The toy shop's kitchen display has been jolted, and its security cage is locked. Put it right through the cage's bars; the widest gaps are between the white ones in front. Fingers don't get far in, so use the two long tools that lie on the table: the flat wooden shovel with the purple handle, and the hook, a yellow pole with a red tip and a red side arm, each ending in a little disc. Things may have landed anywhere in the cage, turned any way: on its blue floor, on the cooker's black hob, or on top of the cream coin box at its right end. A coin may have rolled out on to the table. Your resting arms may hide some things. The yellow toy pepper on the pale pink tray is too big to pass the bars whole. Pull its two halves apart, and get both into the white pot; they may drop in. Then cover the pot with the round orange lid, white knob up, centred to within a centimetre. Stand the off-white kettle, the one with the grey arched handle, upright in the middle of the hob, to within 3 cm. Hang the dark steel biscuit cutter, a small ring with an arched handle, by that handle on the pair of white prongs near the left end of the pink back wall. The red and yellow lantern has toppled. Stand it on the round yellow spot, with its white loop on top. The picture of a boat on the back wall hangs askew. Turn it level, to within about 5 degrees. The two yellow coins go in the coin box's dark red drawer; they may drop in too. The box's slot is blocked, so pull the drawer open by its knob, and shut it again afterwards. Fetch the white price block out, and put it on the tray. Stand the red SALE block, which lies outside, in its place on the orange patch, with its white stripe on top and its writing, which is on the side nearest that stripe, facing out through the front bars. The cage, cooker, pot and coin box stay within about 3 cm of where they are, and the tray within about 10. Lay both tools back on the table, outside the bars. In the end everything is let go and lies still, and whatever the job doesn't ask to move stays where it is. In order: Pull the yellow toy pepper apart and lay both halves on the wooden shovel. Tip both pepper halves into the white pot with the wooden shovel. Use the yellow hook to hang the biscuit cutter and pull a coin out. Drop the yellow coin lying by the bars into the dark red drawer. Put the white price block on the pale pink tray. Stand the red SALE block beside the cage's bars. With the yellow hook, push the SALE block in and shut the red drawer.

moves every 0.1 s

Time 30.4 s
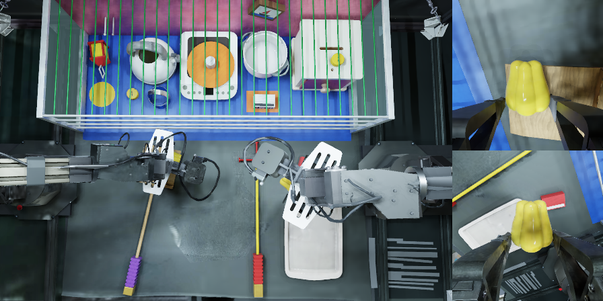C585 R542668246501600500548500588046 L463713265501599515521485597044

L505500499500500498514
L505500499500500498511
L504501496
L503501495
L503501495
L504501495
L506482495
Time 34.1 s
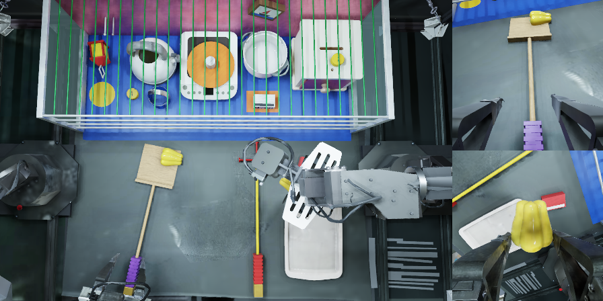C585 R542668245500600500548500588046 L446700203515555582402495521051

L500506485502499492500
L502506488501500496500
L502507490
L502506492
L501505492
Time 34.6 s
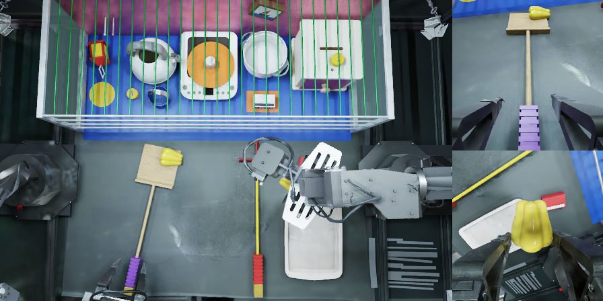C585 R542668245500600500548500588046 L446704200516552584402498520051

L501504491
L501504491
L501503492
L501499496
L501496498
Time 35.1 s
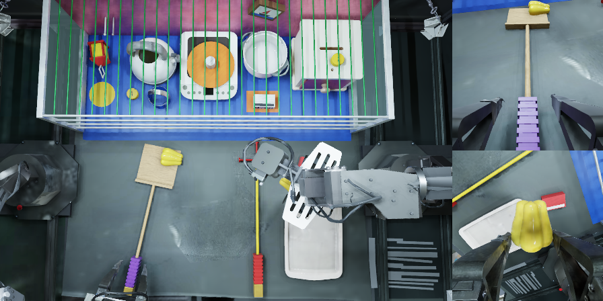C585 R542668245500600500548500588046 L446707198517552584402498520051

L501496498
L501496498
L501496498
L501496498
L501495498
L501496498
L501495498
L501495498
L501496498
L501495498
L501495498
L501496498
L501496498
L501495498
L501496498
L501496498
L501496498
L501502495
L501508493498500498500
L501509493
L500510494
L501509495
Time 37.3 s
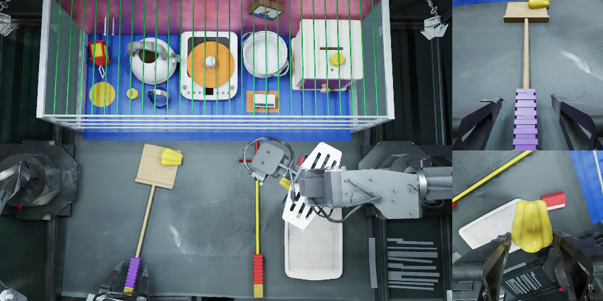C585 R542668245500600500548500588046 L446709197517553583402500520051

L501508497
L500508497
L500508498
L500508498
L500506499
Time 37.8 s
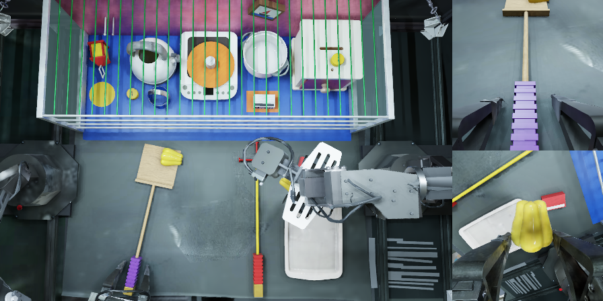C585 R542668245500600500548500588046 L446713196517553583402500520051

L500504501501500500500
L500502501
hold
hold
hold
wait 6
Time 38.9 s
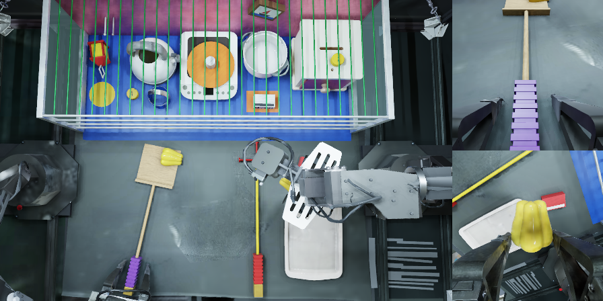C585 R542668245500600500548500588046 L446714197517553583402500520051

L500500500500500500460
L500500500500500500460
L500500499499500500463
L500500499499500500479
L500500499499500500479
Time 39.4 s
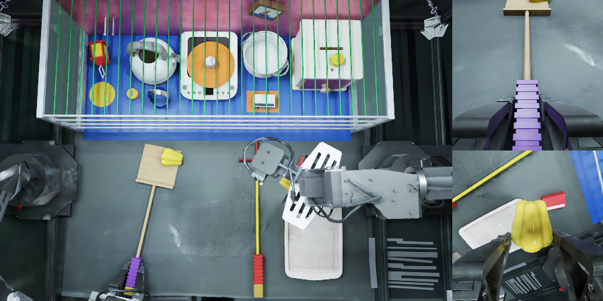C585 R542668245500600500548500588046 L446714197517552583402500520021

L500500500500500500479
L502486504499500500490
L504472509
L508462511498501500490
L512458514
L520463510499503499490
L527468506500505499490
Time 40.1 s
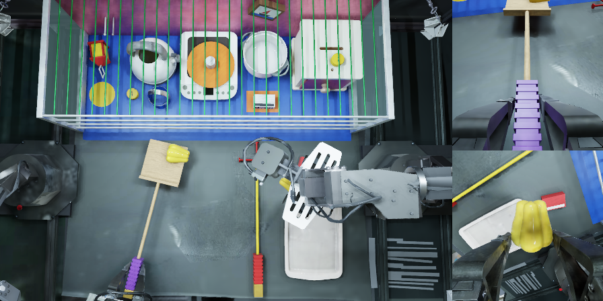C585 R542668245500600500548500588046 L450702199519554582403500523021

L531472502499507498490
L533472499498507498490
L533473499498507498490
L534473500499507498490
L535472501498507497490
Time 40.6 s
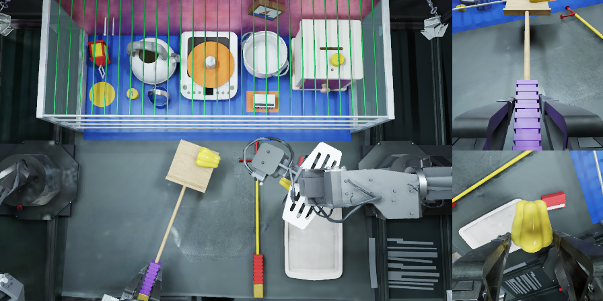C585 R542668245500600500548500588046 L463694199529553580406499535021

L535472501498507497490
L535471501498508497490
L535471502499508497490
L529475502498506497490
L521481502498504497490
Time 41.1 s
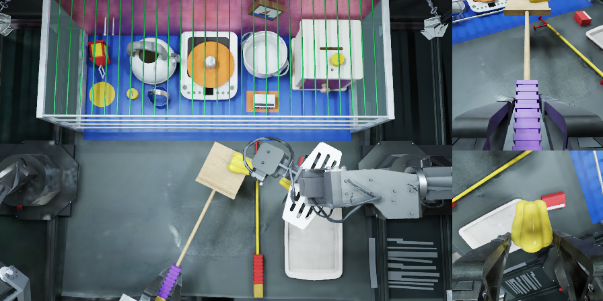C585 R542668245500600500548500588046 L475687199537553576410499544021

L516485502498502498490
L514485502499502498490
L511487502499502498490
L507492502
L504495501500501499490
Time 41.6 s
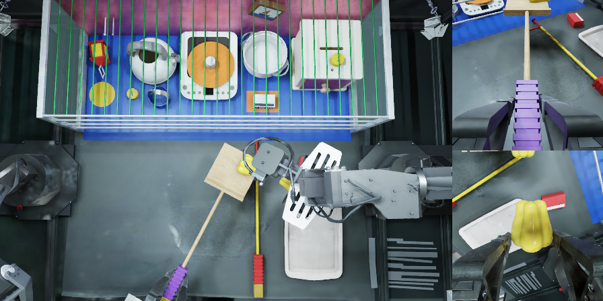C585 R542668245500600500548500588046 L478686199539553575412500547021

L503496502
L503495502
L503495502
L503495502
L503495502
L503495502
L503496502
L502497502
L502497502
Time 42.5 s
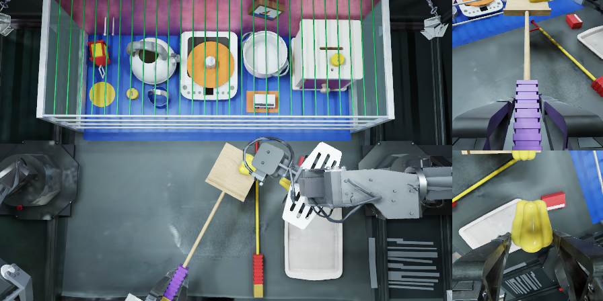C585 R542668245500600500548500588046 L479686199540553575412500547021

L501497501
L501497501
L501497501
L502497502
L502497502
L501498501
L501498500
L501497500
L500498500
L501497500
L500498500
R486504502 L501498500
R471507504 L500498500
R475505505 L501498500
R472504507 L501497500
R466504509 L501498500
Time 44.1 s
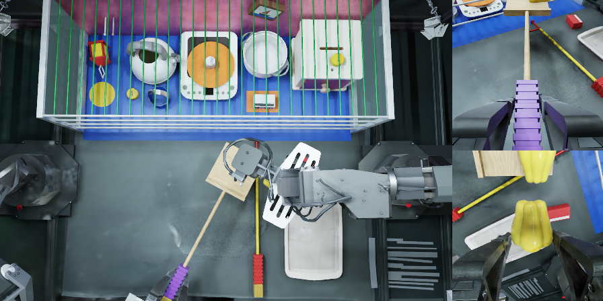C585 R532670246501600500547499588046 L479686199540553575412499547021

R461505511 L501498500
R459505511 L501498500
R460505511 L501498500
R462504511 L500498500
R462505511 L501498500
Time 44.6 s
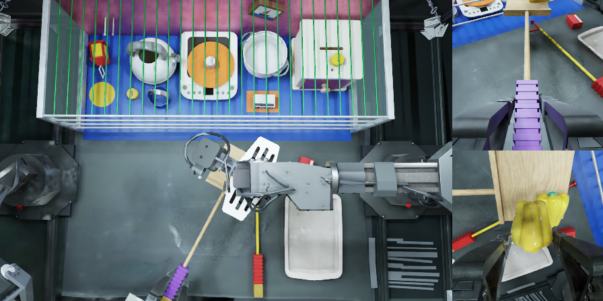C585 R515673249501600500547499588046 L479686199540553575412499547021

R462506511 L501498500
R474504510 L501498501
R485508507 L500498500
R491512506 L500498500
R495516505 L500498500
